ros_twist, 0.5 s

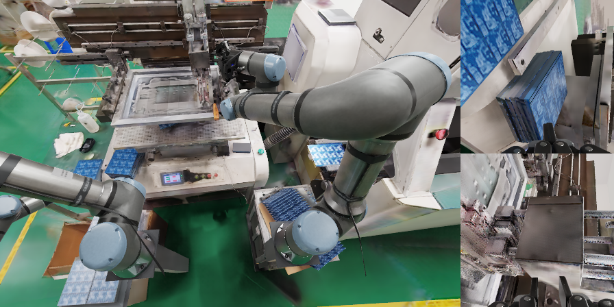R 675 -26 583, 72 64 -26, 19 18 97, 24. L 351 648 159, 74 -51 -44, 37 -25 90, 0. Camera -92 -32 998, 55 -6 -83, -7 -100 2

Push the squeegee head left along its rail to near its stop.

right_twist: {linear: {x: -0.001, y: 0.017, z: 0.001}, angular: {x: 0.00, y: 0.00, z: 0.00}}
right_gripper: {position: 0.024}
left_twist: {linear: {x: 0.000, y: 0.000, z: 0.000}, angular: {x: 0.00, y: 0.00, z: 0.00}}
left_gripper: {position: 0.000}
